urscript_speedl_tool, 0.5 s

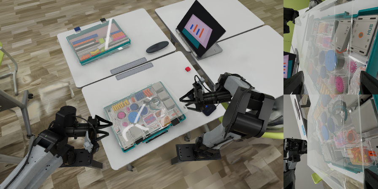R 212 696 313, -90 44 0, 44 90 -5, 80. L -144 711 189, 89 43 14, -33 83 -45, 66. Camera 830, 1 89 46, 100 -1 0

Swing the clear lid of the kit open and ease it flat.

speedl(in_tool([0.001, 0.000, -0.001, 0.01, 0.00, -0.01]), a=5) # right
rq_move(49) # right
speedl(in_tool([0.000, 0.000, 0.000, 0.00, 0.00, 0.00]), a=5) # left
rq_move(85) # left
